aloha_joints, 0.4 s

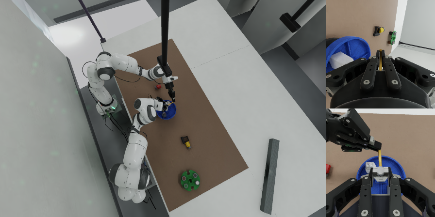R joints 2 2 49 -116 -47 134 79, 476 43 250, 63 1 -78, 2 -100 1, 31. L joints 12 15 -34 -111 -64 117 20, 558 57 214, -10 -89 -45, 5 -46 89, 7. Camera 273 -331 1453, 13 28 -95, 91 -42 0
[0.216, 0.258, -0.590, -1.929, -1.120, 2.045, 0.355, 0.08, 0.041, 0.030, 0.854, -2.024, -0.813, 2.337, 1.376, 0.36]

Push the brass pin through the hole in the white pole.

[0.219, 0.203, -0.597, -1.990, -1.148, 2.046, 0.364, 0.00, 0.041, 0.029, 0.849, -2.030, -0.811, 2.350, 1.383, 0.00]
